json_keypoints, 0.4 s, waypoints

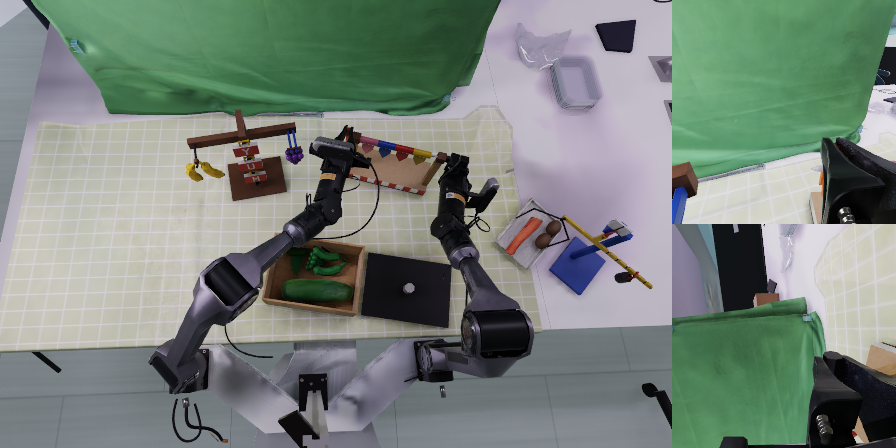R 449 -352 186, 90 -26 -34, -33 9 -94, 17. L 514 -93 214, 95 -30 -10, -30 -95 1, 6. Camera 22 1 1045, 30 -7 -95, -4 -100 6
{"right": {"points": [341.1, -320.2, 226.5, 455.5, -353.3, 202.9, 443.3, -350.2, 168.4]}, "left": {"points": [400.0, -57.2, 225.4, 510.0, -105.5, 214.1, 517.9, -80.3, 213.8]}}

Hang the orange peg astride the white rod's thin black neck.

{"right": {"points": [341.1, -320.3, 226.5, 454.4, -353.1, 199.9, 444.3, -350.5, 171.2]}, "left": {"points": [397.6, -59.0, 221.2, 508.5, -104.7, 210.1, 514.5, -85.6, 209.9]}}
